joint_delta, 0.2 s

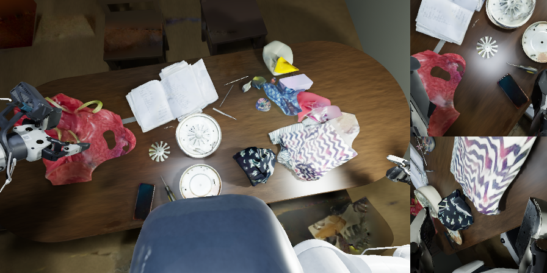R joints -132 -13 135 -35 47 -17 86, 239 -710 202, 64 38 -67, -52 -42 -74, 80. L joints 11 -4 -54 -110 -26 -19 -79, 386 283 513, 45 -54 -71, -77 -64 0, 97. Camera 185 -14 1030, 28 -3 -96, -12 -99 0

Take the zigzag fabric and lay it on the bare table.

R492502504499501502502501 L500500500500500500500501
